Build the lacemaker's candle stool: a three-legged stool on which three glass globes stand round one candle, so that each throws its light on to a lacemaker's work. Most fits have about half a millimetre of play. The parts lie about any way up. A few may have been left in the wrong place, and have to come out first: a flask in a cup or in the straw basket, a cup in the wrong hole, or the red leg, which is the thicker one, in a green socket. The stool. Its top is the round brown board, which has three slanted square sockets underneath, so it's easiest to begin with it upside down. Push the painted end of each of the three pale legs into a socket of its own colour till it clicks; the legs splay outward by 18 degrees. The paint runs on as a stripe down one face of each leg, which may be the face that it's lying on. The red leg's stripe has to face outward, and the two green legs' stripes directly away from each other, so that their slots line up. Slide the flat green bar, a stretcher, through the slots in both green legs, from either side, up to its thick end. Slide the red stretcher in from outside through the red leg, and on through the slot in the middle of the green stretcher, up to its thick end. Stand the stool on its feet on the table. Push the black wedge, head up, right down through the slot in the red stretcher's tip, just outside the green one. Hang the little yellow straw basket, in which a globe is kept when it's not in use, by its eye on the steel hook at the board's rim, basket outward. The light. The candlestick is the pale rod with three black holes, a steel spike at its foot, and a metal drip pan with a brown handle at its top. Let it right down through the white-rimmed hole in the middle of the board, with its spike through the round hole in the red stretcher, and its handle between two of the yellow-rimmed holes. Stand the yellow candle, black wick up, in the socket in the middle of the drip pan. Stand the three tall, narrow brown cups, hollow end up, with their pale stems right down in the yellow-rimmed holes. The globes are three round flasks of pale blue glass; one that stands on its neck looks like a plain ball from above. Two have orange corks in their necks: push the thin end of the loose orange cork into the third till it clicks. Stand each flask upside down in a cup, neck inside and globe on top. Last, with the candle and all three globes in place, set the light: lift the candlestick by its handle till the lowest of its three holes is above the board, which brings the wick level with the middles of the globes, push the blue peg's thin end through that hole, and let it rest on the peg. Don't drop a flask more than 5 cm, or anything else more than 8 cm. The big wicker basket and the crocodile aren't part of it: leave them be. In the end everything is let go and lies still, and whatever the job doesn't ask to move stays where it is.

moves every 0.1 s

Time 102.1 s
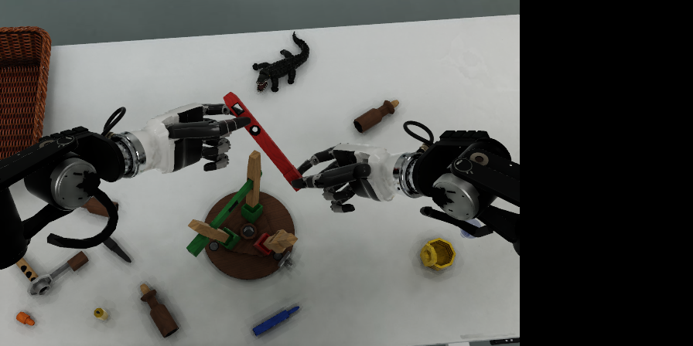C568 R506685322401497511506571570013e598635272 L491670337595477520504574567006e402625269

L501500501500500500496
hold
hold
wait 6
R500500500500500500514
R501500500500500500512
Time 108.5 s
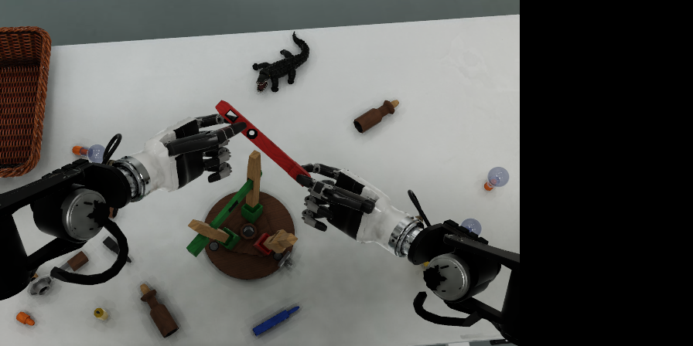C568 R507685324431446549493571570013e599649259 L489671336589472536498576565008e400629266

L499499499500500500518
L499499499500500500515
L498499499500500500508
L497499499
R501500499 L490500498
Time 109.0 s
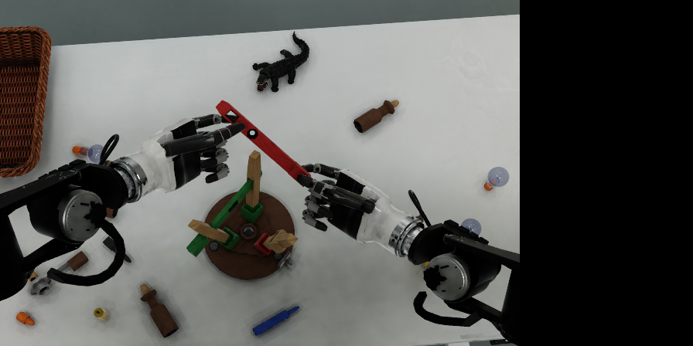C568 R507685324431446549494571570013e599649259 L488671336589472536498576565021e399628265

R501500498 L483500497
R510503491498500500491 L479504495503502504500
R519505484495500499491 L479505493506505506500
R532510473491500498491 L491506490511511511500
R540513464489499497491 L501509488515515516500
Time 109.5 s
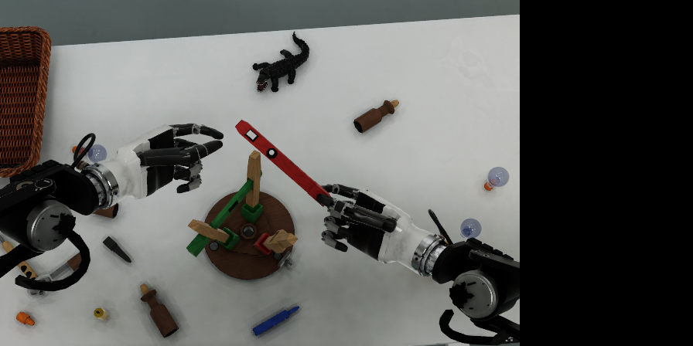C568 R516687315430451552493577563013e606644253 L481674331596481520497567574021e395625263

R545518459486499496491 L510507487518517517500
R545518457485500497491 L514507486519519517500
R543520456483500496491 L516506485519520517505
R540523455480499496491 L516506485519519518505
R530525455477499497491 L517506485520519518505
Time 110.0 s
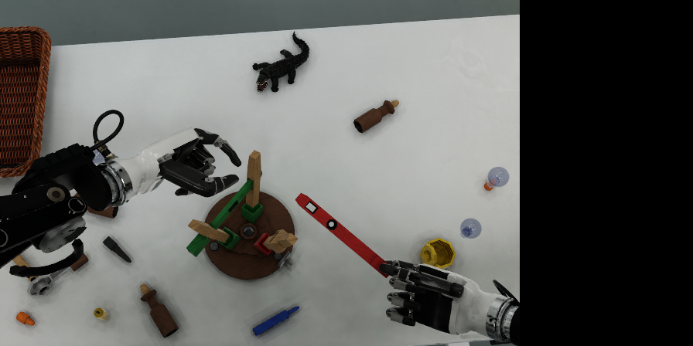C568 R536698292427474563497594535013e616630243 L487681322598515484509539592023e399619267

R522529455474499497491 L518506484519520518500
R504526466475498498491 L518506484519520518500
R493524478477499498491 L518506484520520517500e515489511
R486513492487499500491 L519506483519520517500e516489511
R486506500494499500491 L518508481518520518500
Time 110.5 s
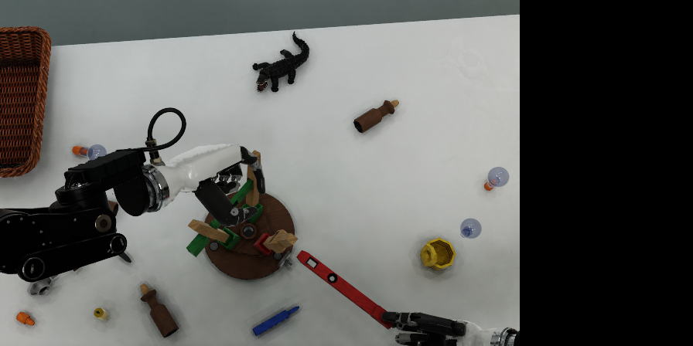C568 R536709279425501566500600499013e616629243 L494686313575556465534513593024e406613273

R492502503 L519506482518520518500
R497500502 L519506483518520517500
L516504486514516512500
L513502489510511508500
L507501495505505504500
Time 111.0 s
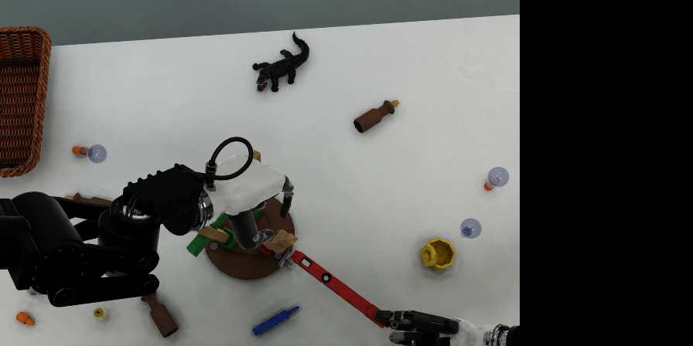C568 R534709279425501566500600497013e616630244 L500690307549580465556502583024e417607278

L504499497
hold
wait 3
L501504499
L502508498500501501500
L503510498
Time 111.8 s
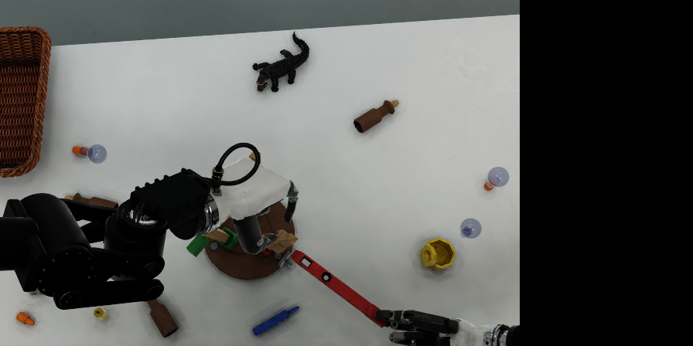C568 R534709280425501566500600497013e616631244 L502691306548581465557502582025e418608279

L502506499
L501506499
L501507500
L502508499
L502507499
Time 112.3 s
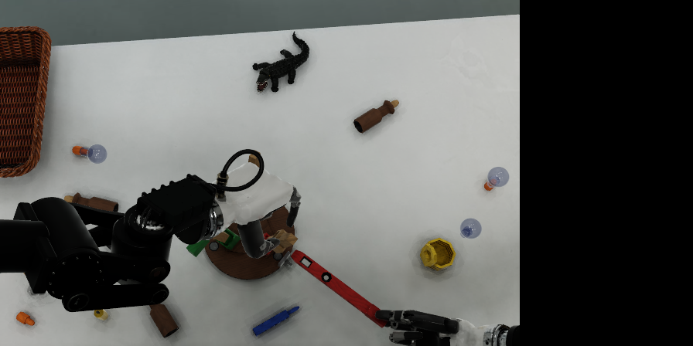C568 R535709280425501566500600497013e616631244 L502695305547581465557502582025e420610279

L501506499
L501505500
L501505500
L501505500
L500503500
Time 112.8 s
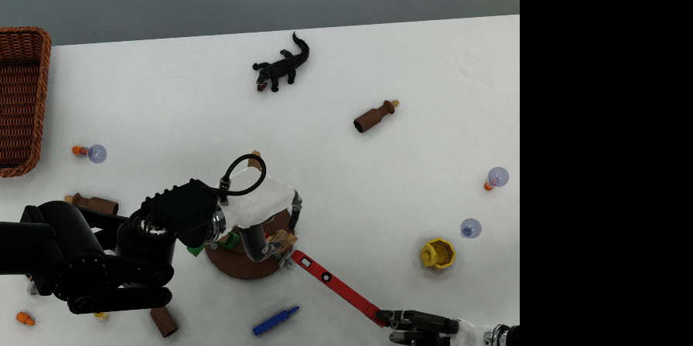C568 R535709280425501566500600497013e616631244 L503697305547581465558502582025e421612280

L500503500
L501504500
L501505500
L501505500
L501504500
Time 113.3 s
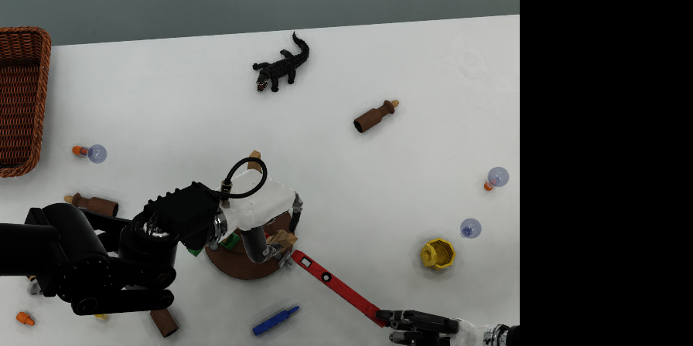C568 R535709280425501566500600497013e616631244 L503699305547581465557502582025e421613280

L501504500
L500504500
L501503500499501500488
L502503500499501500488
L501502501500500500489
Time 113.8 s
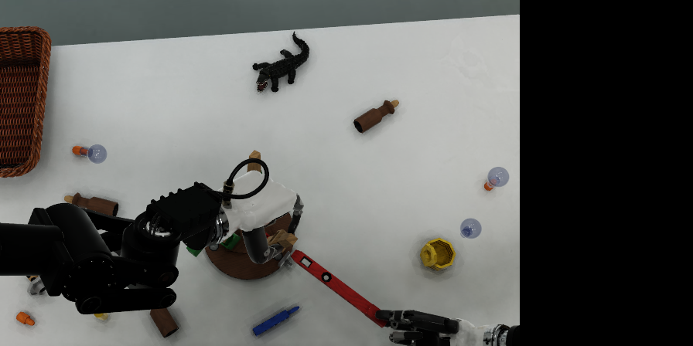C568 R535709280425501566500600497013e616631244 L504700305547581464558503581016e422614280

L501501500500500500494
L501501501500500500488
L500501501500500500490
L500501500500499500492
L500501500500499500492
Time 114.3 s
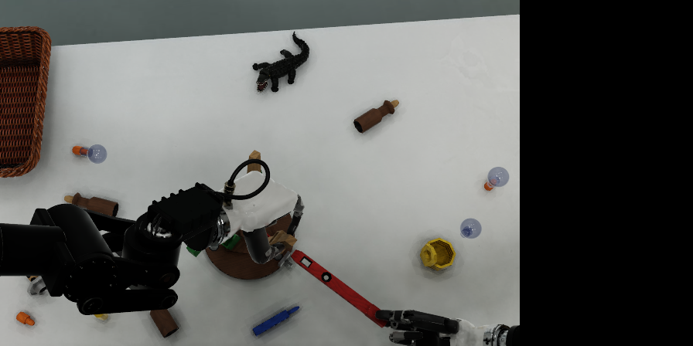C568 R535709280425501566500600497013e616631244 L504700305547581464558502582012e422614280

L500501500500500500492
hold
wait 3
R499500500501500500491
R499500501
R496500502501500500491
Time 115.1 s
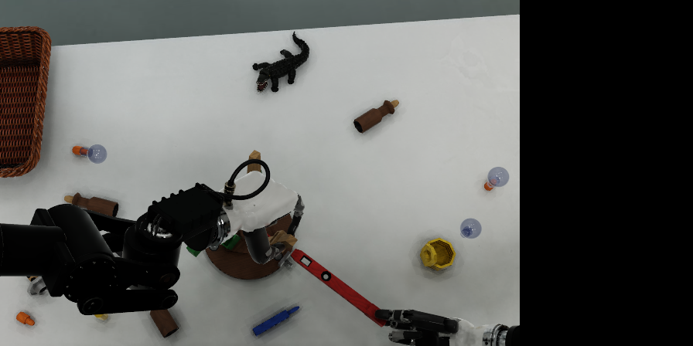C568 R534710280425501566500600498013e616631244 L504700305547580464558502581012e422615280

R494500504
R492499505
R491499506
R491499506
R491499506
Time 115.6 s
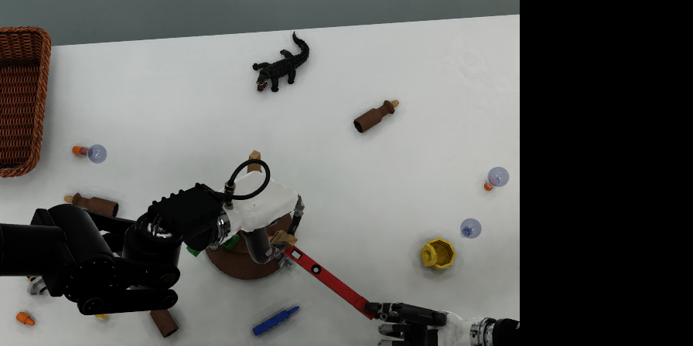C568 R531710283425501566500600499013e614633246 L504700305547580464558502581012e422615280

R490499508
R488499509
R486499511
R484499512
R484499513
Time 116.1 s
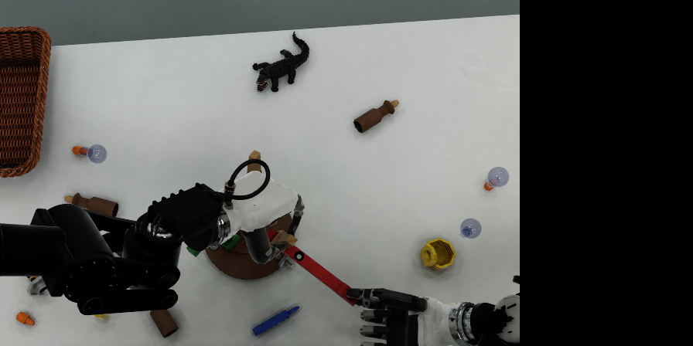C568 R524710288425501566500600499013e611637249 L504700305547580464558502581012e422615280

R484499512
R490499507
R491499506
R491499507
R491499507
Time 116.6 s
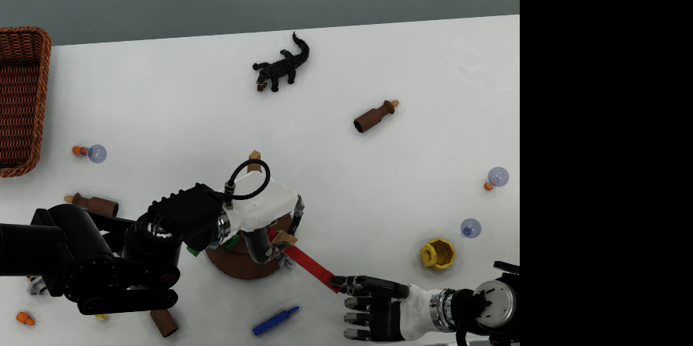C568 R519710292425501566500600499013e608640253 L504700305547580464558502581012e422615280

R493499505
R493499504
R494499505
R494499505
R493499505
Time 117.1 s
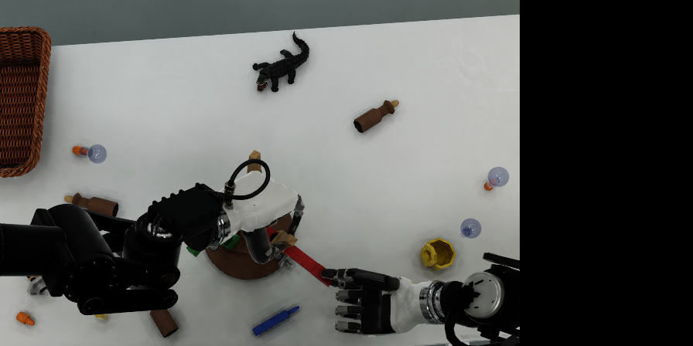C568 R516709294425501566500600499013e607642255 L504700305547580464558502581012e422615280

R495499503
R498499501
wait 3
R499500501
hold
R496500504
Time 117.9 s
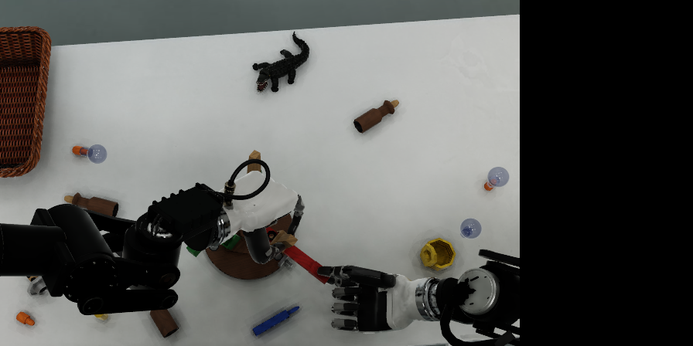C568 R515709295425501566500600499013e606643256 L504700305547580464558502581012e422615280

R493500506500499501491
R491499507
R491499507
R490500508
R489500508
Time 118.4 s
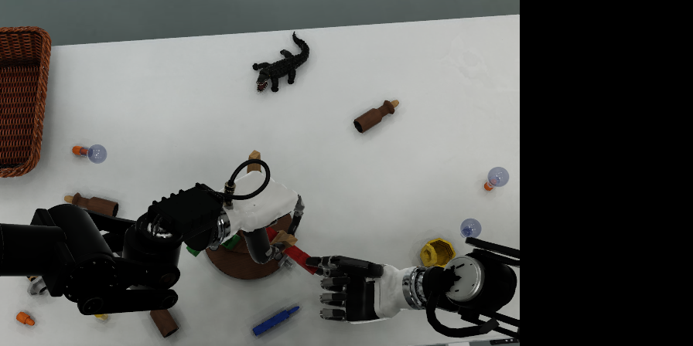C568 R511709299424500565499600499013e603645258 L504700305547581464558502582012e422615280

R493499505
R494499505
R492499506
R491499506 L501500498
R491499506 L502500497
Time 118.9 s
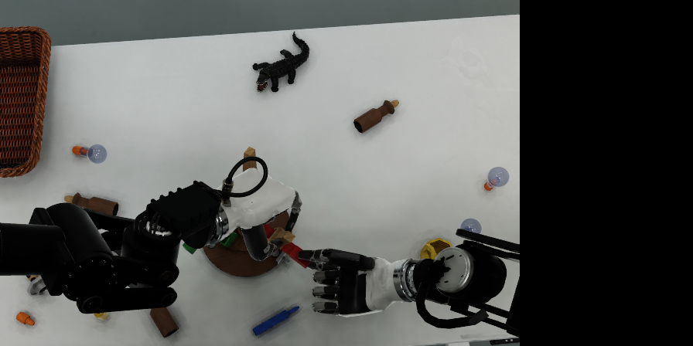C568 R508709301424500566499600498013e600646260 L503700306547581465557502582012e422615280

R492500505 L502500496
R494500504 L502500496
R494500503 L502500496
R496500502 L502500496
R498500501 L502500496
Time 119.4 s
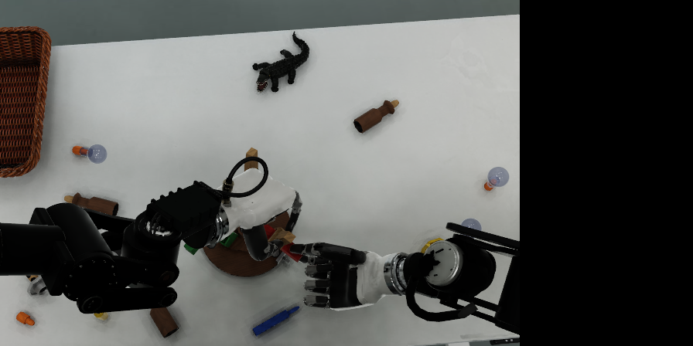C568 R506709303424500566499600499013e598647262 L503700306547581465557502582012e422615280

L502500496
L502500496
L502500496
L502500496
L502500496
L502500496
L502500496
L502500496
L502500496
L502500496
L502500496
L502500496
R499500500500500500514 L502500496499501500514
R499499500500500500509 L501499496499501500513
R500499500501500500519 L501499496499501500521
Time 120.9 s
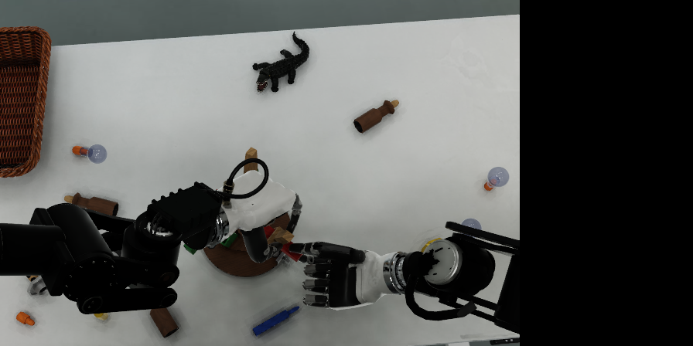C568 R505709303424500565499600499018e598647262 L503701305546581464558503582019e422614280

R501500499500500500515 L501497498500500499518
R502500499500500500508 L500496499500500499509
R503500498 L500494500
R511500497 L498485502
R519500497 L496477504
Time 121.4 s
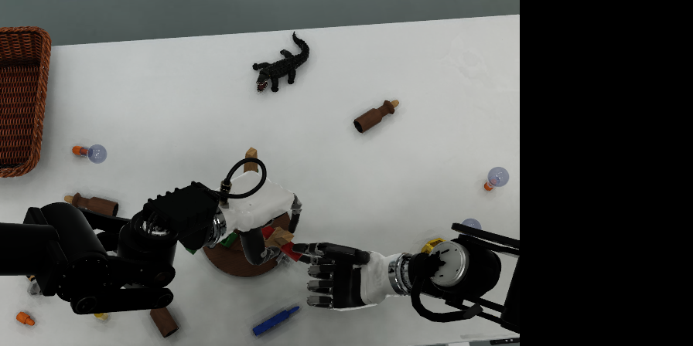C568 R508708303424499565498600499026e600645261 L502698304546581463558504581030e420612279

R523496497504498498500 L482474508
R523491497509495496500 L470474510
R515484498516489494500 L453481513
R506477501523485493500 L442488514
R500474503526483493500 L436492515
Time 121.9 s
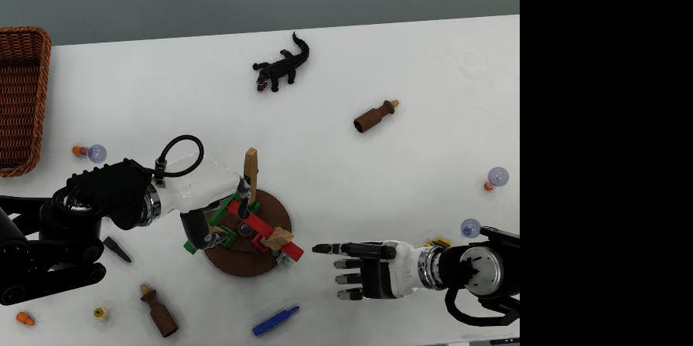C568 R514700302413490548504596528026e606637260 L482690308546580462559504580030e406604272

R498476502526482492500 L435492516e462495471
R497478503526482492500 L434492516e466497470
R496479503527482493500 L432495514
R497482502527482493500 L434495514
R497484502527482492500 L436494514
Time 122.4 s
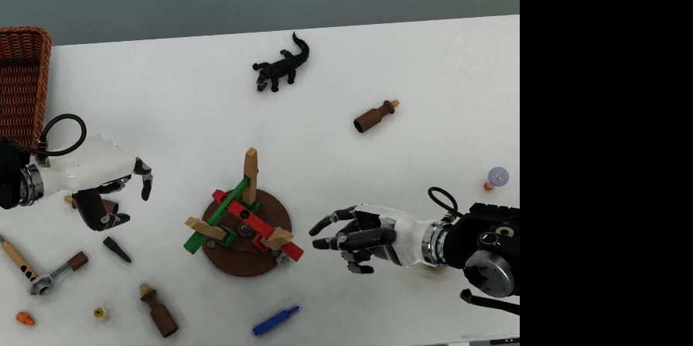C568 R512690303401489510499570572026e607629263 L449688314547580463559503581030e392602260

R497487503527483492500 L450495511
R496488502526482493500 L464497509
R496491501526482492500 L483498504
R496493502527482492500 L495498502
R496495502526482493500 L501498500
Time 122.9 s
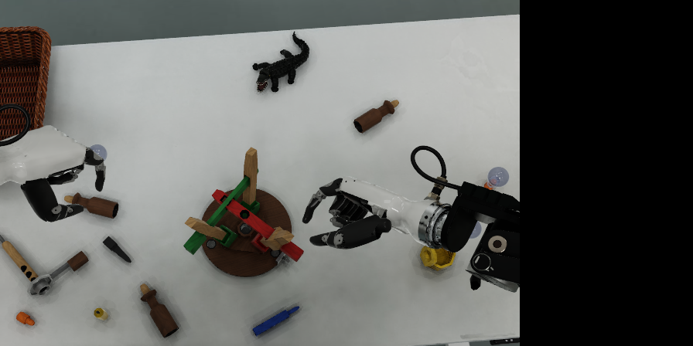C568 R510685304404508474478528593026e606625266 L436687316547580464558503582030e389603257

R496498502526482493500 L501498501e497504496
R496501502526482492500 L502498501e496504496
R495502502526482492500
R495504502526482492500e495503505
R496506502526482493500e495505504 L501497501
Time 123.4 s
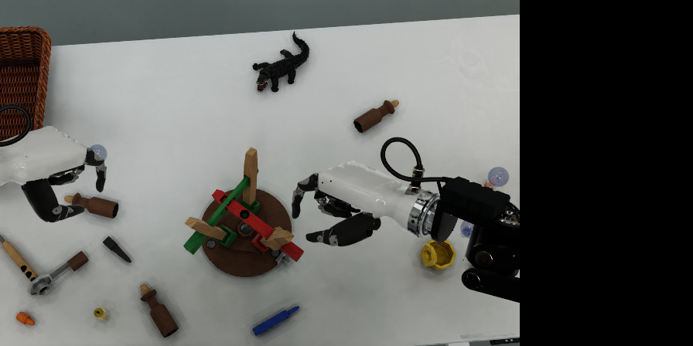C568 R508685305420541456447487584026e604624269 L436688316547580464558503582030e389604256

R496510501525483493500 L501497501
R496513501524484493500 L501498501
R496510500518487495500 L501498501
R497509500513491496500 L501498501
R499505500507495498500 L501498501
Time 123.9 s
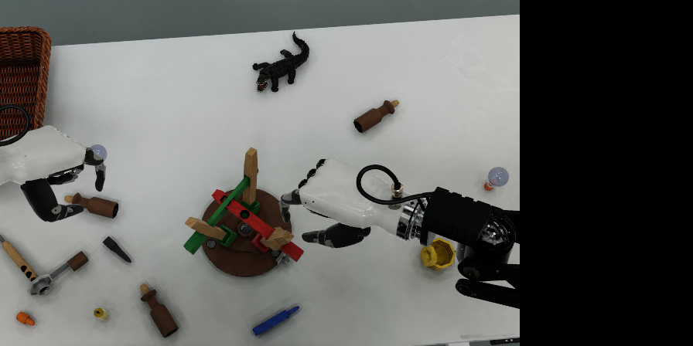C568 R506690306436563457428468561026e601626272 L436687316547580464558503582030e388604256

R500502499 L501498501
hold
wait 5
R497507500
R494513500
R493516499499500499500
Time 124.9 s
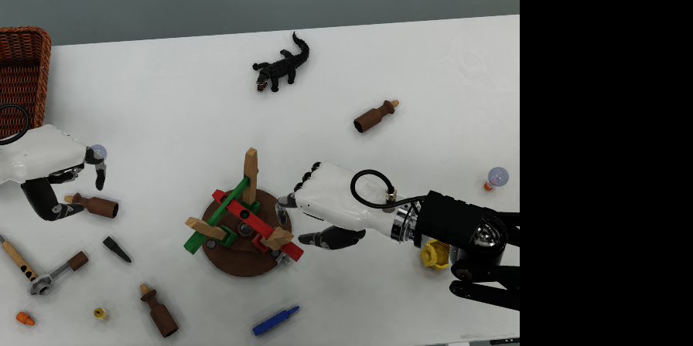C568 R505693306436564457427468560026e599628273 L437687317547580464558503582030e389604256

R494514499
R494511499
R496509499
R497508499
R497508500
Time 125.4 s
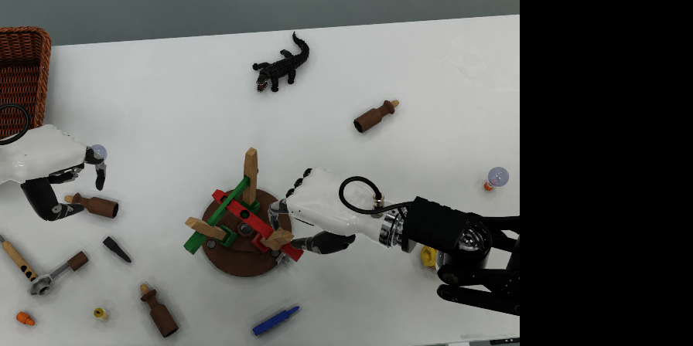C568 R503698306437564457427468560026e596631274 L437687317547580464558503582030e389604256

R496507500
R497506499
R498504499499501500486
R498503500499501500486
R498502501500500500489
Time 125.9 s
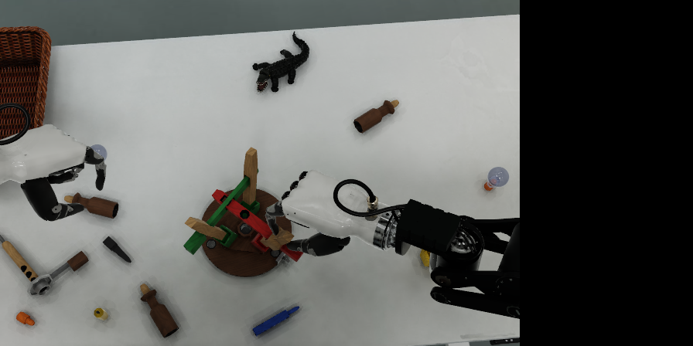C568 R501700306436564457427469561016e595633275 L437687317547580464558503582030e389604256

R498502501500500500494
R499501500500500500489
R499501500500500500491
R500501500500500500491
R500501500500500500491
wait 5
R500493500
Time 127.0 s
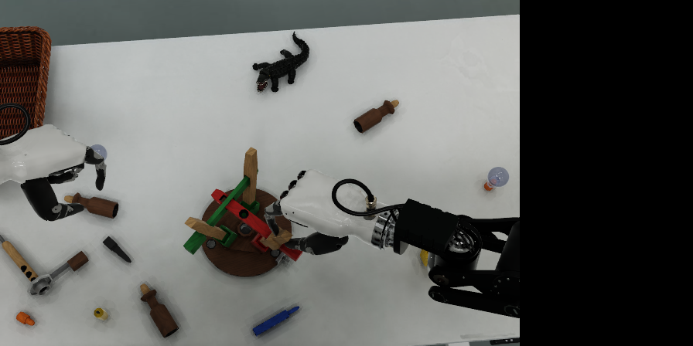C568 R501700306437564457427468560013e595633275 L437687317547580464558503582030e389604256

R500486500
R500477502494501503491
R499472504489502506491
R499476507482503510491
R499482507474503514491
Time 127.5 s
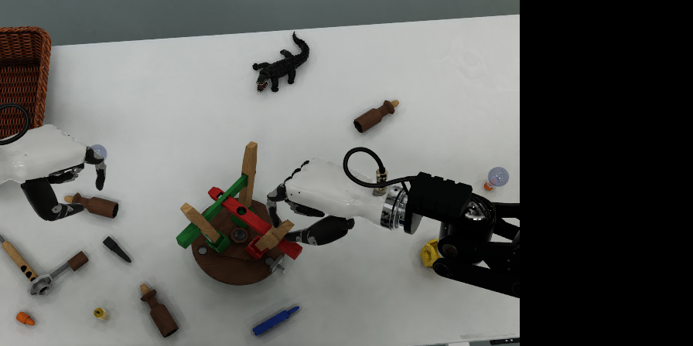C568 R501690306429545445432477570013e597630275 L437687317547580464558503582030e389604256

R501487509472504515491
R499488508471504515491
R498489508470504515491
R498489507470504515491
R498489507470504515491
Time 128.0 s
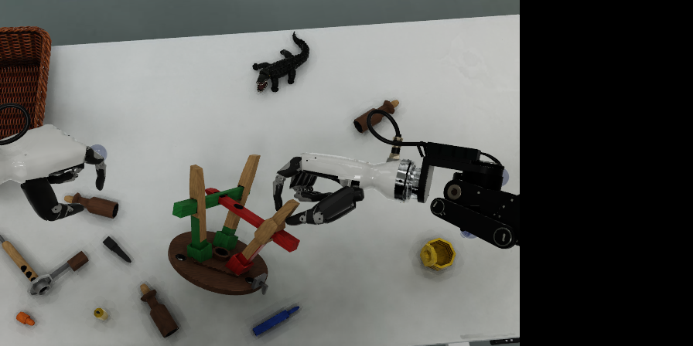C568 R501685310420490441441504581013e593636275 L437687317547580464558503582030e388604256

R498489507470504515491 Le497504497
R497489507469504516491e488524495 Le497505497
R497489506469504516491e488525493 L498504497
R498490505469505516491 L499503498
R498490505469504515491 L500501499
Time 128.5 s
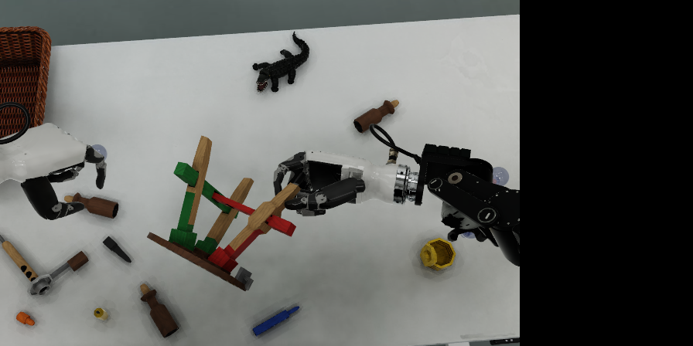C568 R501680314426440469442534574013e587646273 L437687317547581464558502581030e388605255

R498489506470504515491
R498489506470504516491
R498489505470504516491 L504497499496497495500
R498490504470503515491 L507492499493495491500
R498489503470503515491 L511486500488492485500
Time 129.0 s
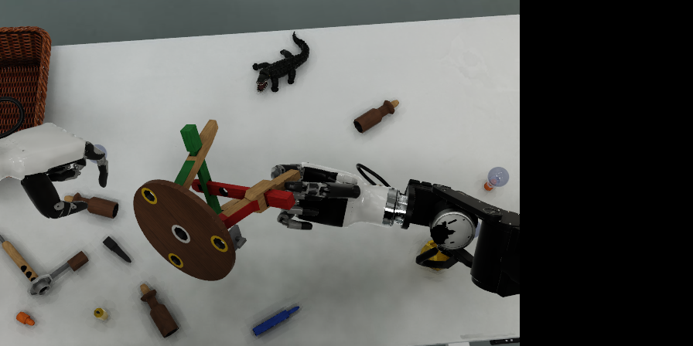C568 R501675318446418518435554553013e585652270 L439683317557572461554503584030e388606255

R497488503470503516491 L517481501484489479500
R498489503469503516491 L518480501482487478500
R499489503470503515491e509509485 L519480500482487477500e496516496
R499488503471503515491e510509483 L519479500482487477496e495518494
R501488504471504515491 L515485497479487477500
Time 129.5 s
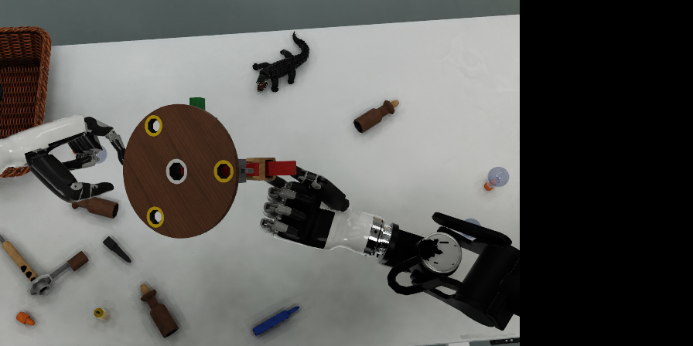C568 R500670321472431566422557526013e587655265 L450670318589527463535512593030e386612254

R500490502478502511491 L518482498480487476500
R500492501485501509491 L520480499481487476500
R500494501492501505491 L520481497482489477500
R500496499 L519482497483489478500
R501497500 L515486498486491483500e496510491
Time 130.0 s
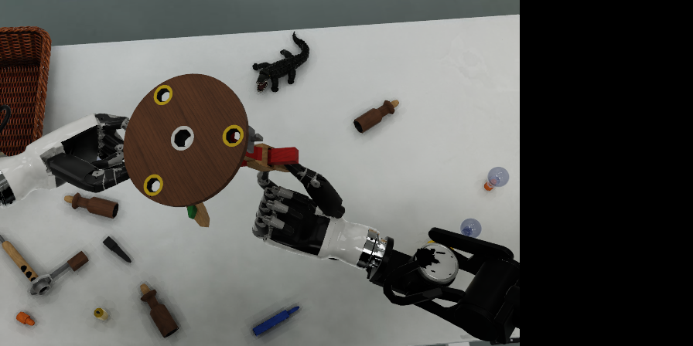C568 R500668321479443579417553517013e590655263 L460658319596477484523529593030e385615252

R501497501 L510491498490494489500e496508492
R500497501 L503500497494497495500
R500497501 L502501498
R500497501
R500497500
R500497500
R500498501
R500498501
R500498501
R500497500
R500497500
R500498500
R500498501
R500498501
R500498500 L502503496502498497500
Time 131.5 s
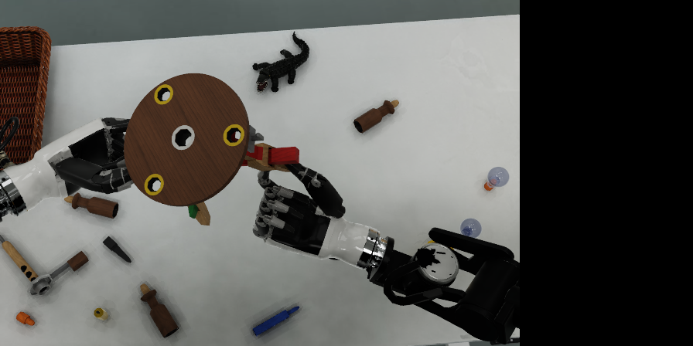C568 R500668321480443580417553517013e590655263 L462657318594469490521533592030e384618250

R500498500 L505506491504496495500
R500498500 L505508490502497496500
R500498500 L504508491502497497500
R500498500 L505508491504496496500
R500498500 L506508490503497496500e499520491
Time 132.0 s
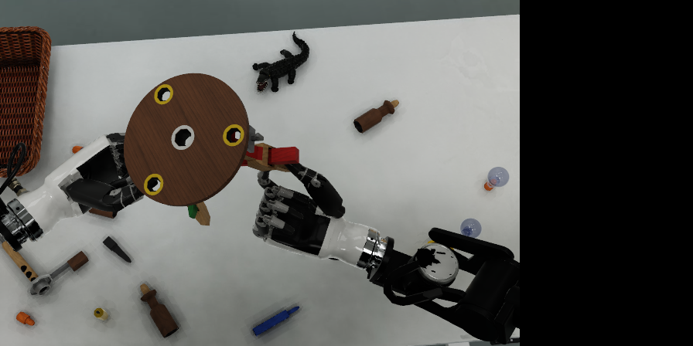C568 R500668321480443580417553517013e590655263 L464659315592462493517524596030e384623248

L505509490502497496500e499521489
L503513490500497497500
L505508493500499498500
L507502496501499498500
L507501496e501514492
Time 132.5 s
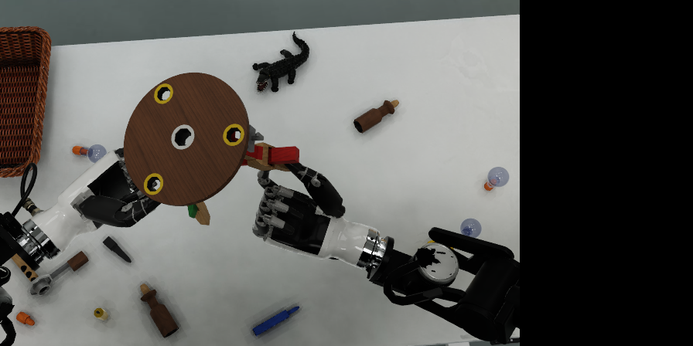C568 R500667321480443579417553517013e590655263 L467661312591458496514521597030e384629245

L506501496501500499500e500515490
L504508494499499499500
L505505496
L505501497
L503501498501500499500
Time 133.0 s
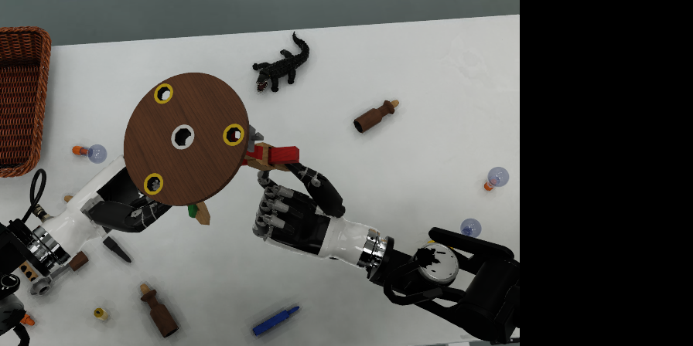C568 R500667321480443579417553517013e590655263 L469662311590457497513521597030e385634243

L503501498e501511492
L503501499e501511491
L503506496
L504502497
L505500499
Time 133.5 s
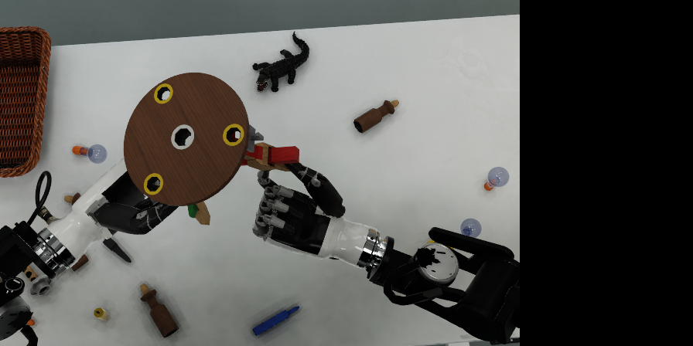C568 R500667321480443579417553517013e590655263 L471662310590456497513520597030e385637241

L505500499
L504499499e501507494
L503499499e501508493
L503504497499500500485
L503502499500500500485
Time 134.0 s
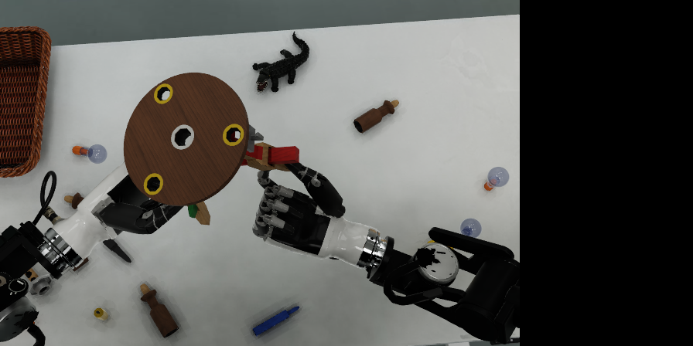C568 R500667321480443579417553517013e590655263 L472662310590456497513520597019e386639240

L503500500500501501490
L502500500500501501495
L501499500500500500490
L500499499500500500491e501504497
L500500499500500500491
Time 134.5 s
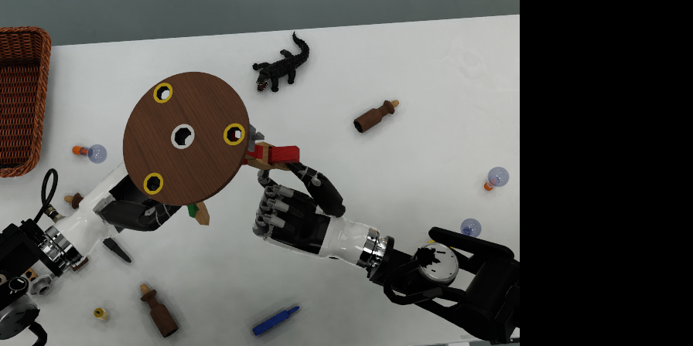C568 R500667321480442579417552517013e590655263 L473662311590457497513520597013e386640239

L501501498
hold
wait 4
R500500500500500500514
R501500500500500500511
R501500500500500500520
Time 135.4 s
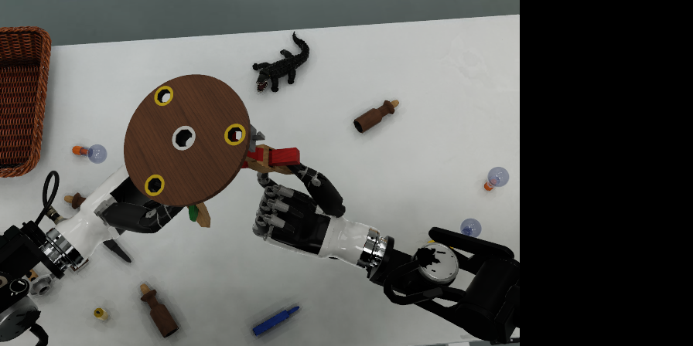C568 R500667321480442579417553517019e590655263 L473662310590457497513520597013e386640239

R501501499500500500518
R502501498500500500509
R502501498
R499500491
R497499484 Le501505496
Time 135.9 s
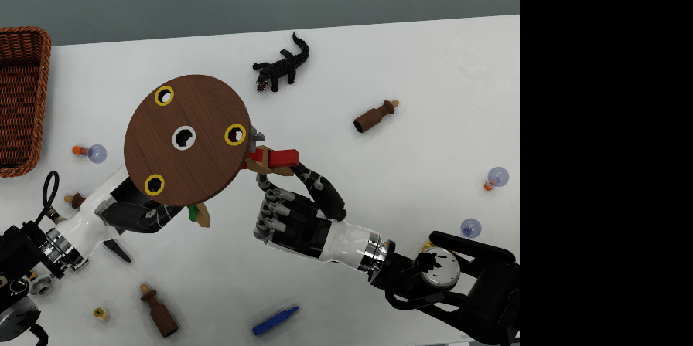C568 R500667319480442579417552517029e591654262 L473662310590457497513520597012e386640239

R502504481502499496500 Le502506496
R509508482505500493500 L500503499
R526516496510501487500 L500502500
R539522507514501481500 L500501501
R549526517517502477500 L502512499499499503491
